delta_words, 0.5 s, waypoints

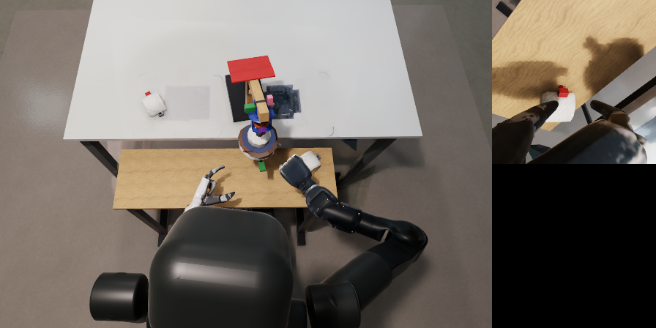R 156 1054 393, 7 90 43, -72 -25 64, 35, tips -1 86 169, 6 142 174, -6 102 117, -26 105 118, -44 107 116. L -57 1055 364, 92 3 39, -39 -4 92, 86, tips -7 55 180, -6 158 187, 9 98 122, 27 101 123, 45 104 119. Camera 1085, 0 93 37, 100 0 0

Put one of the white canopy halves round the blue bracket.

R right 32 down 74 away 52 tipnear 1 cw 18 tipright 21 close 1t500500500i500500500r500500500l500500500 L right 0 open 4t500501500
